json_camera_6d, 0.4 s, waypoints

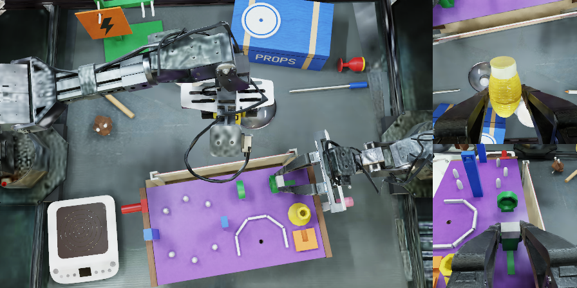R 128 72 772, -92 23 32, -16 -96 23, 22. L 26 -56 743, 5 33 94, -100 2 5, 38. Camera 949, -1 -21 -98
{"right": {"position": [0.128, 0.072, 0.772], "rotation": [-0.357, -0.159, -0.921, -0.160, -0.960, 0.228], "gripper": 0.022}, "left": {"position": [0.026, -0.056, 0.743], "rotation": [0.003, 0.945, -0.326, -0.999, 0.020, 0.048], "gripper": 0.038}}

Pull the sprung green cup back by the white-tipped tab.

{"right": {"position": [0.128, 0.073, 0.772], "rotation": [-0.356, -0.159, -0.921, -0.160, -0.960, 0.228], "gripper": 0.017}, "left": {"position": [0.043, -0.028, 0.727], "rotation": [-0.328, 0.890, -0.317, -0.943, -0.287, 0.169], "gripper": 0.000}}
